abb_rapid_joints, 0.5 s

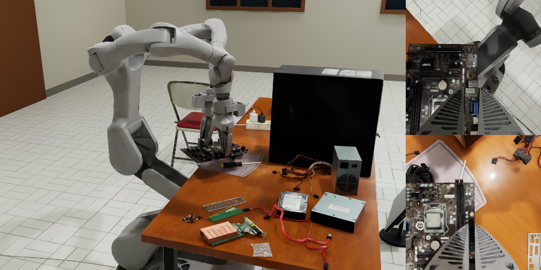R joints 31 -19 -124 -91 139 -60 -20, 465 -28 106, 5 6 -100, 75 -67 -1, 9. L joints -25 47 117 -130 -28 29 -62, 338 56 112, -15 -16 -98, -75 67 0, 28. Camera 970 -1662 807, -33 88 -34, 94 35 0
T_ROB_R: MoveAbsJ [31.4,-19.3,-124.2,-91.3,138.6,-59.7,-20.4], vmax, fine, tool0;
T_ROB_R: g_MoveTo 9.3;
T_ROB_L: MoveAbsJ [-25.3,47.3,116.6,-129.6,-28.5,29.4,-61.9], vmax, fine, tool0;
T_ROB_L: g_MoveTo 28.1;

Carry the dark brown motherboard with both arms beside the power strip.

T_ROB_R: MoveAbsJ [31.5,-16.9,-124.2,-89.5,140.1,-59.4,-20.7], vmax, fine, tool0;
T_ROB_R: g_MoveTo 0.0;
T_ROB_L: MoveAbsJ [-28.4,48.6,120.2,-130.0,-28.6,26.8,-60.9], vmax, fine, tool0;
T_ROB_L: g_MoveTo 0.0;
